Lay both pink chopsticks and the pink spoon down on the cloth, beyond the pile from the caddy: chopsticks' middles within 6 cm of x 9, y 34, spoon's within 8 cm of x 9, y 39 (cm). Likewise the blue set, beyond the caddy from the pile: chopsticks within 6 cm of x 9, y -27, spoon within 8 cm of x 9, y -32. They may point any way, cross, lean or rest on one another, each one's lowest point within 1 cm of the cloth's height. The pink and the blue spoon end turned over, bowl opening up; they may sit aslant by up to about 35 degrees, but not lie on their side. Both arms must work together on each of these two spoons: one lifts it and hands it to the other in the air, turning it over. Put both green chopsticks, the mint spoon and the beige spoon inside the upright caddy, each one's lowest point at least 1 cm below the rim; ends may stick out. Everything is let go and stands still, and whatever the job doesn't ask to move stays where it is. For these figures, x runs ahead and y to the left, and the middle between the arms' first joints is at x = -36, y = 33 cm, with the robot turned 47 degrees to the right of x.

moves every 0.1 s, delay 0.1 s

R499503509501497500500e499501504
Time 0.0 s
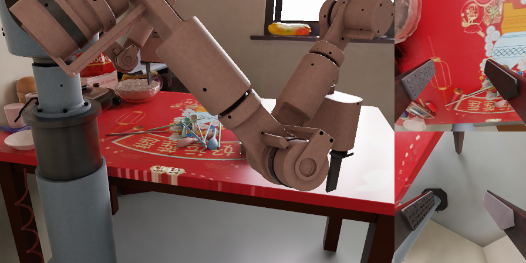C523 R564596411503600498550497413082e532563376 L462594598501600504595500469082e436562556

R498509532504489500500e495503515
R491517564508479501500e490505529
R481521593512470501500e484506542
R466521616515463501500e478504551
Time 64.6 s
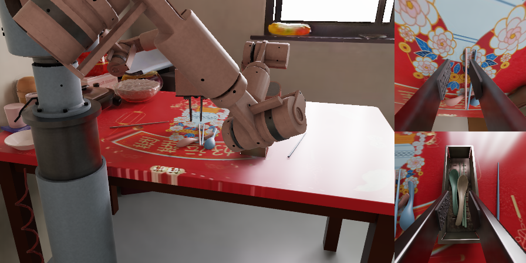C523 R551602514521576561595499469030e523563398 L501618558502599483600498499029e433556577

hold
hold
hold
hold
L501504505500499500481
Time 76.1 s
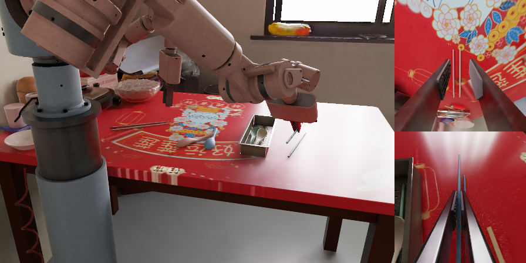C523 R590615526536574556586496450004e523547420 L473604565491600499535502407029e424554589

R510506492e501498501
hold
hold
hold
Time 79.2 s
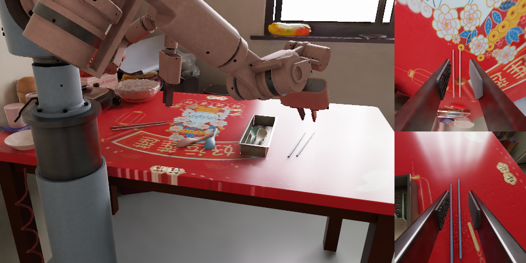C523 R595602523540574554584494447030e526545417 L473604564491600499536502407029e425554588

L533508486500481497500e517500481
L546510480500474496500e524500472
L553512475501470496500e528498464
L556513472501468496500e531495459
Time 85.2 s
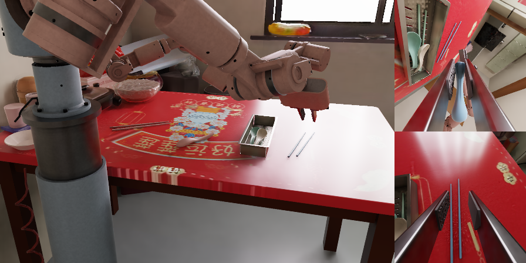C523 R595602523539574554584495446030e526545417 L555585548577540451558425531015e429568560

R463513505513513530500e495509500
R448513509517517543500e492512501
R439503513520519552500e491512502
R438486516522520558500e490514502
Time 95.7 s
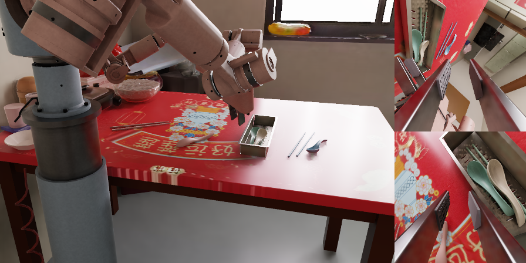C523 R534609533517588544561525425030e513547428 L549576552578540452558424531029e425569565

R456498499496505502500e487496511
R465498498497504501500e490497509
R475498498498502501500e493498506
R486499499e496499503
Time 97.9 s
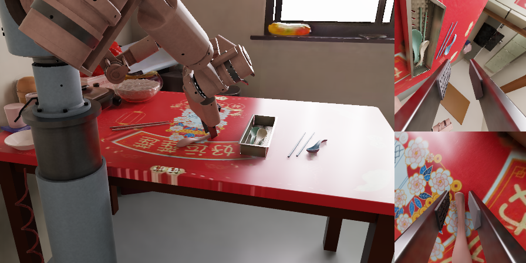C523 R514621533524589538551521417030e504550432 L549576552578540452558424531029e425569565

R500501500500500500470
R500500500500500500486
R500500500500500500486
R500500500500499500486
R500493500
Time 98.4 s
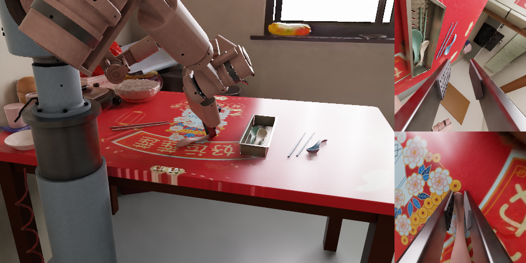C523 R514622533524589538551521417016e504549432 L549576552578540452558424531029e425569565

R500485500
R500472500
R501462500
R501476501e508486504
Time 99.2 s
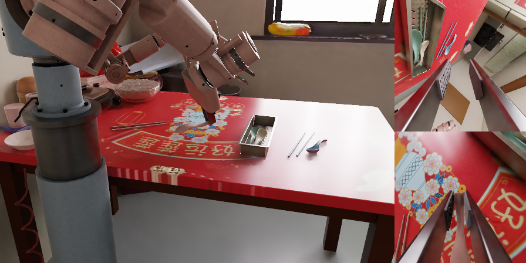C523 R514609533524589538552522417015e507545433 L549576552578540452558424531029e425569565

hold
R498502499500501502490e499500500
R492506497500503508490e499503499
R483511494499506517490e499507497
R475514493500508525490e499511494
R470512493501511531490e499515491
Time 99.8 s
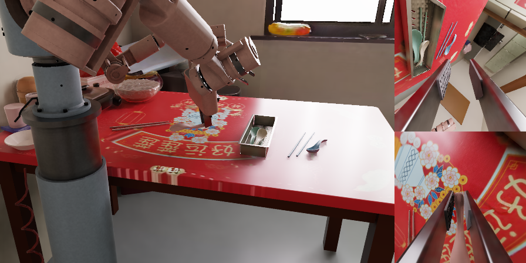C523 R508612532510592537542530414015e507547432 L549576552578540452558424531029e425569565

R468507495502513535490e499518489
R470498499504515539490e499519487
R478488502506517542490e499521485
R490478504508518542490e498522484
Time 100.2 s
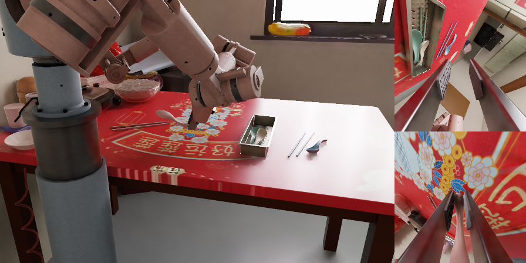C523 R495612531468585543503546411015e507554428 L549576552578540452558424531029e425569565

R505471506510520541490e498522482
R522468505512522540490e498522481
R539468500513522537490e498521480
R551471494513522532490e499519481
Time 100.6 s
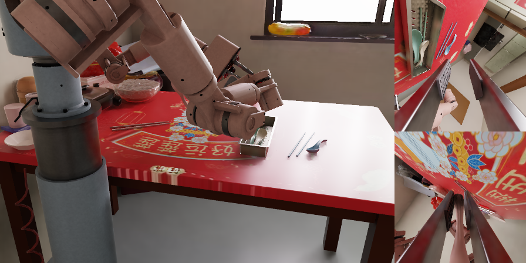C523 R500599534444548567450545426015e506562421 L549576552578540452558424531029e425569565

R557476489512521528490e498517482
R558482484511519523490e498514484
R553487482510517518490e498512486
R541492483507513513490e498510489
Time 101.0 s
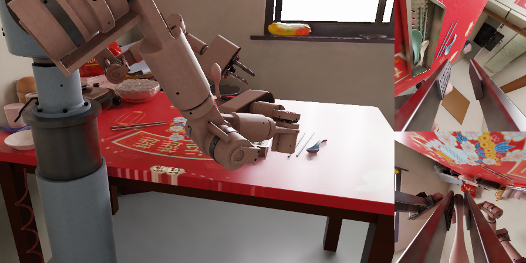C523 R523589529455513588417529453015e506569414 L549576552578540452558424531029e425569565

R524497489504507507490e499505494
R509499495502503502490e500502498
R502500499
hold
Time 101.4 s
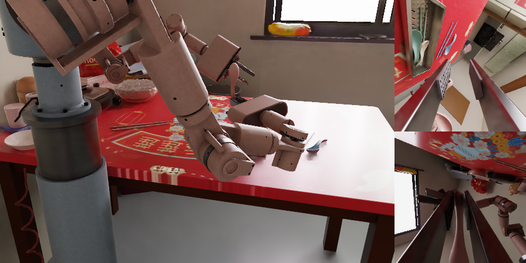C523 R532588526462505593410523462015e505571411 L549576552578540452558424531029e425569565

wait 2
L497503497497501501500e499501500
L489511488491503504500e498502499
L480518478484506508500e496504497
L471518471477509510500e495505496
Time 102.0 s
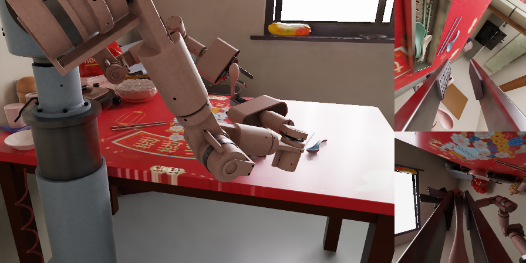C523 R532588525463504593410523463015e505571411 L546579549575538445562430536029e424570565

L466511467472510509500e493507495
L465500468469509507500e491508494
L466490474470508505500e492508494
L471484482473507502500e493506495
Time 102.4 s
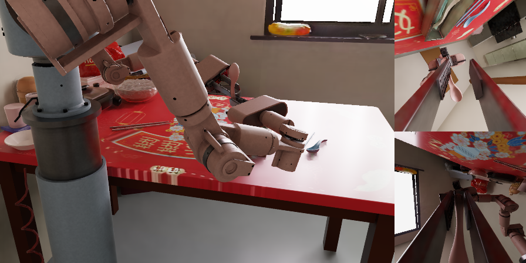C523 R532588525463504593410523463015e505571411 L532582535562518423575456550029e421572563

L478483489479506501500e496504496
L487488495487503500500e498502498
L495495499495501500500e498502499
hold
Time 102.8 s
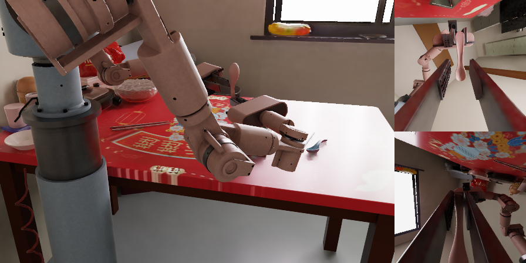C523 R532588525463504593410523463015e505571411 L524576531556498417579470554029e420574561

hold
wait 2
L508500489e504499493
L522499470e513497482
L523498465e514497480
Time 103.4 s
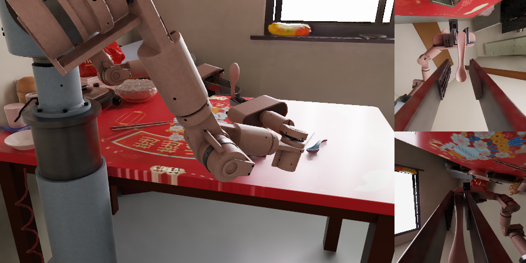C523 R532588525463504593410523463015e505571411 L526577528556498417579471554029e420574560

L511497480e507499489
L503499495
hold
hold
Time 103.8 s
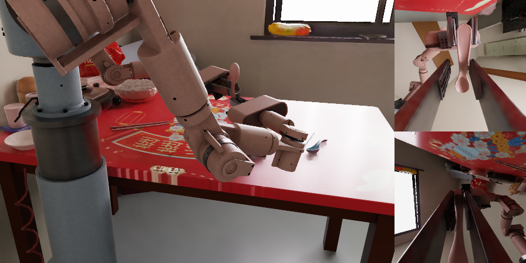C523 R532588525463504593410523463015e505571411 L530577520555497417579471554029e424573555

hold
hold
L500500500500500500470
L500499500500500499470
L499500500500500499487
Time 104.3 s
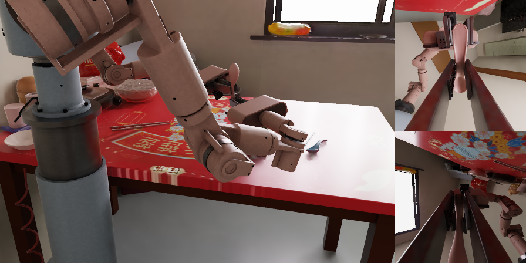C523 R531588525462504593411524462015e505571411 L531576521556497417579472554014e424573556

L499500500500500500487
L500500500500500500487
hold
hold
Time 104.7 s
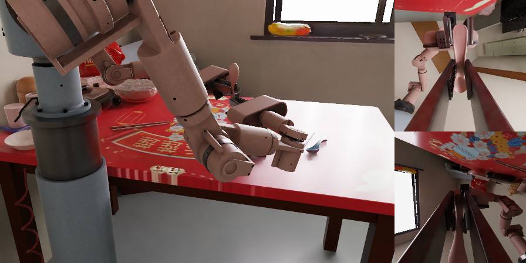C523 R531588525462504593410524462015e505571411 L531576521556497417579472554014e424573556

hold
hold
R500500500500500501516
R500500500500500501516
R500500500500500499507
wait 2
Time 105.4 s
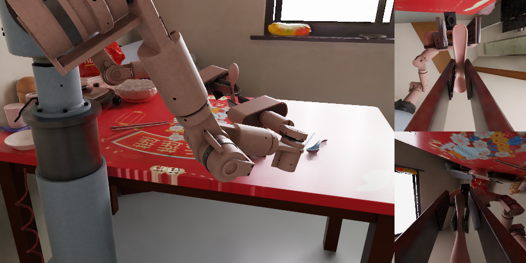C523 R532588525463504593410522463030e505571411 L531576521556497417579471554014e424573556

hold
R502496494 L497496505
R504491489 L493492510
R506488484 L490489515
R507486481 L489487517
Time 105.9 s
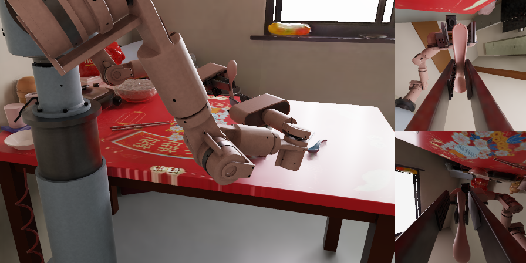C523 R533585523463504593410522463030e505572410 L529574523556497417579471554014e423573557

R505492488 L494493510e491503513
R502499496 L498498503e494502510
hold
hold
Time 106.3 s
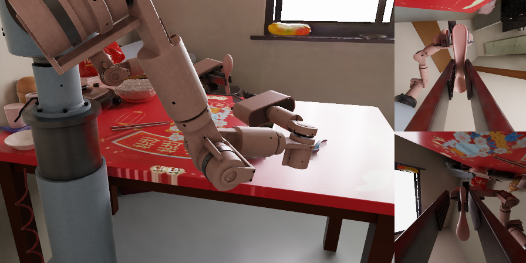C523 R535582519463504593410523463030e505574407 L527571527556497417579471554014e420574561

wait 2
L496504500504501499490e499500504
L484514501513506498490e495498515
L466527504524512497490e490496529
L449542510534517497490e484493540
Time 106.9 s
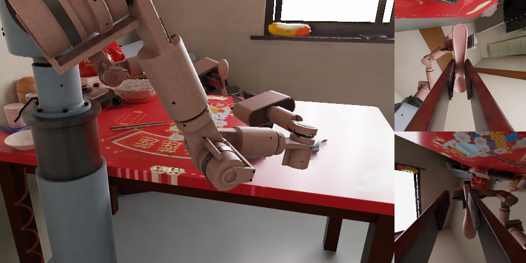C523 R535582519463504593410523463030e505574407 L521575526550507414581463545014e418573565

L433555521541522498490e480489547
L419563536545527501490e477484552
L408564551545530504490e474479554
L402558564543531506490e471476551
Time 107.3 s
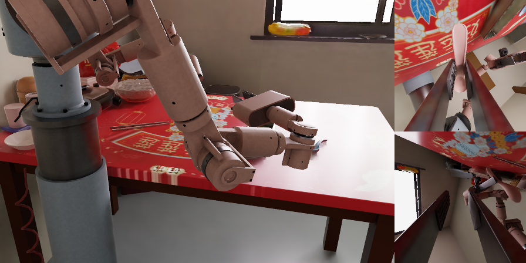C523 R535582519463504593410523463030e505574407 L491599536520558421586452486014e410568584

L401546571539530509490e471474546
L408531572534528511490e473473540
L421518565527524511490e477476531
L440508551519517509490e482481523
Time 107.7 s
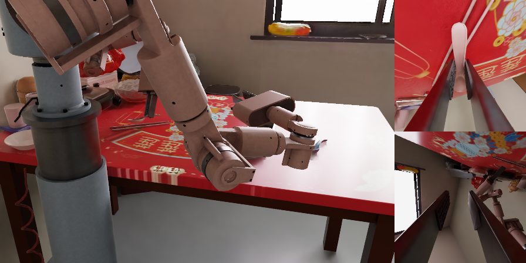C523 R535582519463504593410523463030e505574407 L451616563483591462571485431014e399559601

L465502531511510505490e488488513
L487500512504504502490e495495505
L497500502
hold
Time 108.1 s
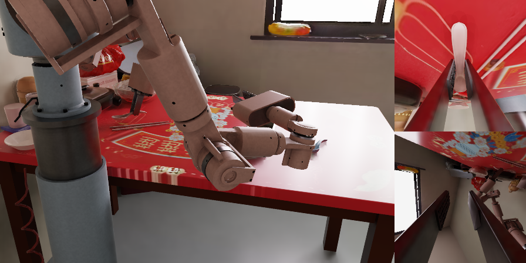C523 R535582519463504593410523463030e505574407 L438617574473594478562500422014e395554607

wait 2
L501503500
L502506500
L501507500
L500507500
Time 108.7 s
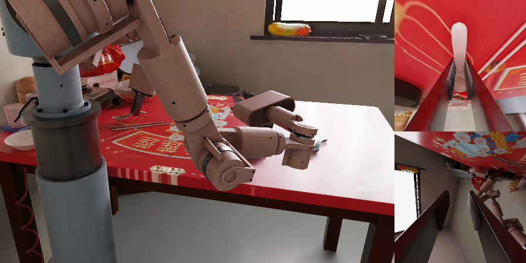C523 R535582519463504593410523463030e505574407 L439618575473594479562500422014e395554607

L500506500
L500505500
L500503500500500500514
L500501499500500500512
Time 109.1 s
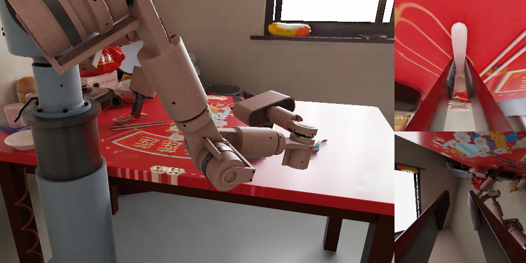C523 R535582519463504593410523463030e505574407 L439620575473594479562500422017e395555606

hold
Le499496503
Le499496503
hold
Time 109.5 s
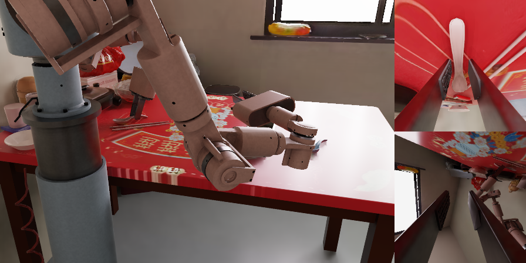C523 R535582519463504593410523463030e505574407 L439621574472594479562500421026e395555606

L500493500
L500485500
L504472502500500500504
L508462504
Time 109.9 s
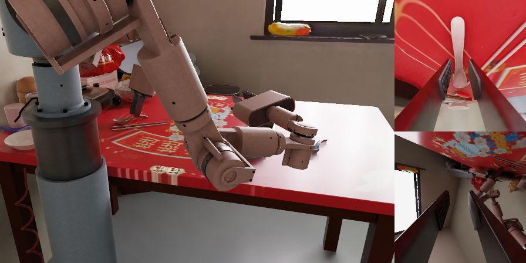C523 R535582519463504593410523463030e505574407 L439617574472594478562500422027e396553607

L510458505
L510457505
L510457505
L510458505e514469510
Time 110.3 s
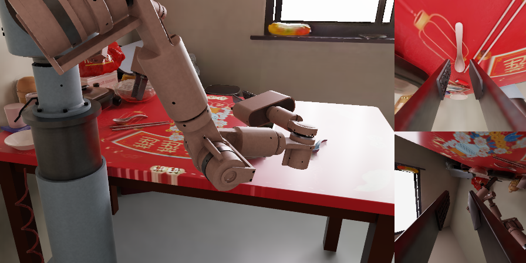C523 R535582519463504593410523463030e505574407 L442599576472593478562501422029e401545610

L506475503e507479507
L502493502
hold
hold
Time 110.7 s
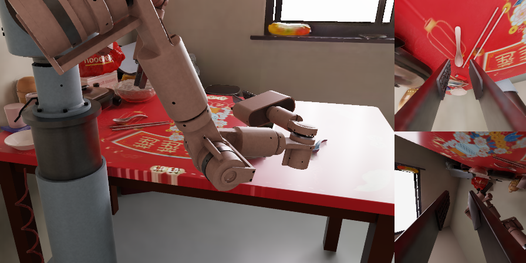C523 R535582519463504593410523463030e505574407 L444591578473594479562500421029e405538612

hold
hold
hold
hold
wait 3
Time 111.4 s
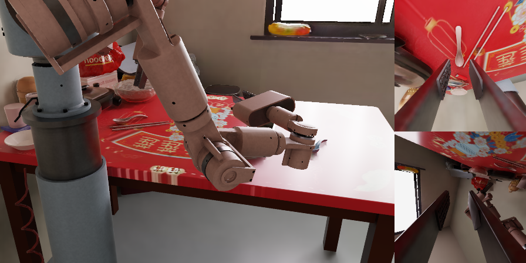C523 R535582519463504593410523463030e505574407 L444591578472594479562500421029e405538612

hold
hold
hold
hold
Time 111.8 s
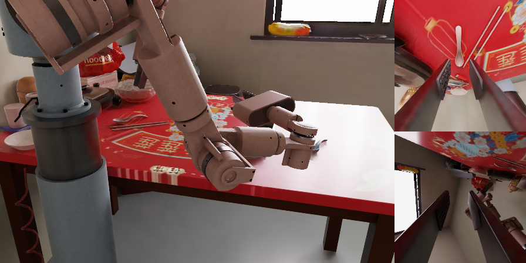C523 R535582519463504593410523463030e505574407 L444591578472594479562500421029e405538612

done
